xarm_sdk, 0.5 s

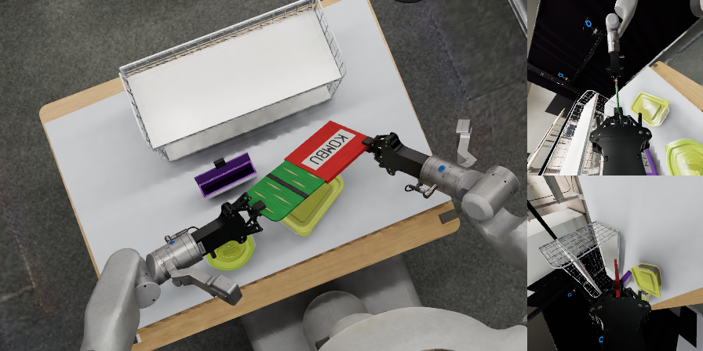R 347 -165 172, 64 46 -62, -71 3 -71, 9. L 314 81 218, 14 -98 -17, -70 3 -72, 4. Camera 285 88 1378, 7 -3 -100, -38 -92 0
right.set_servo_cartesian([346.5, -165.2, 172.3, -131.2, 20.3, -70.9])
right.set_gripper_position(104)
left.set_servo_cartesian([313.7, 81.2, 218.0, -103.6, -42.6, -162.7])
left.set_gripper_position(48)

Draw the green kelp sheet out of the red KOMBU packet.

right.set_servo_cartesian([353.6, -181.2, 167.8, -131.0, 20.1, -70.9])
right.set_gripper_position(18)
left.set_servo_cartesian([308.7, 96.6, 224.1, -103.4, -42.7, -162.7])
left.set_gripper_position(0)
